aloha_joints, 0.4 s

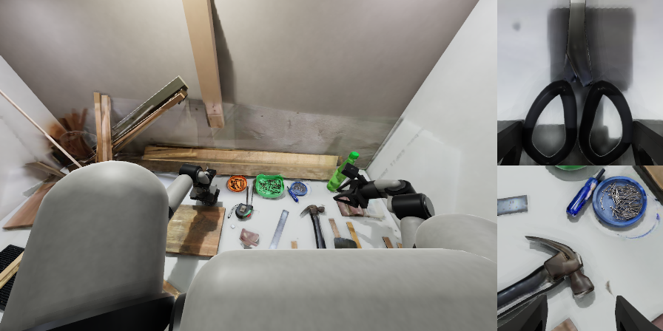R joints 30 22 31 -139 -26 30 -91, 421 -272 149, 37 52 -77, 82 -58 1, 41. L joints -9 31 -17 -92 31 70 1, 490 247 13, 21 -5 -98, -24 -97 0, 69. Torso joints 709. Base. Camera 65 62 673, 70 0 -72, 0 -100 0
[-0.148, 0.538, -0.294, -1.602, 0.549, 1.220, 0.015, 0.76, 0.517, 0.387, 0.536, -2.421, -0.455, 0.524, -1.594, 0.46, 0.709, 0.000, 0.000, 0.000]

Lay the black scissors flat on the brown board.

[-0.129, 0.560, -0.271, -1.679, 0.599, 1.283, 0.039, 0.66, 0.517, 0.387, 0.536, -2.421, -0.455, 0.524, -1.594, 0.47, 0.709, 0.000, 0.000, 0.000]
